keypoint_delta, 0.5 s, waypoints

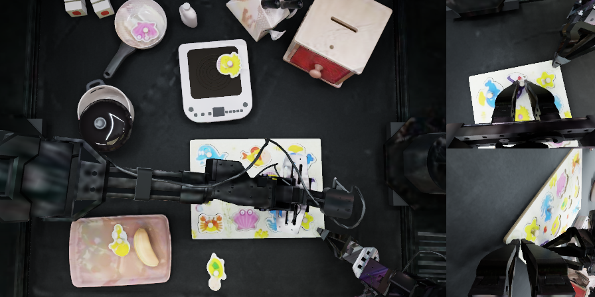R 230 653 -142, -63 67 39, -57 -74 36, 0. L 195 650 -56, 58 81 -7, -13 1 -99, 10. Camera 677, 2 100 7, 100 -2 0

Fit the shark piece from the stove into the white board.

R502505502507503503506504503 L498500501497501484501501515
